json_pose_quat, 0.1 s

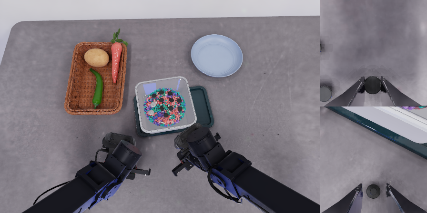R 316 -82 44, 43 30 -85, 58 -82 1, 23. L 281 111 31, 37 -6 -93, -21 -98 -2, 15. Camera 143 4 774, 40 -1 -92, -4 -100 0
{"right": {"position": [0.316, -0.082, 0.044], "rotation": [0.079, -0.916, -0.292, -0.262], "gripper": 0.023}, "left": {"position": [0.281, 0.111, 0.031], "rotation": [0.010, 0.976, -0.105, 0.191], "gripper": 0.015}}

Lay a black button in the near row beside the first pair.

{"right": {"position": [0.318, -0.080, 0.045], "rotation": [0.081, -0.916, -0.289, -0.265]}, "left": {"position": [0.283, 0.107, 0.035], "rotation": [0.020, 0.975, -0.108, 0.195], "gripper": 0.000}}
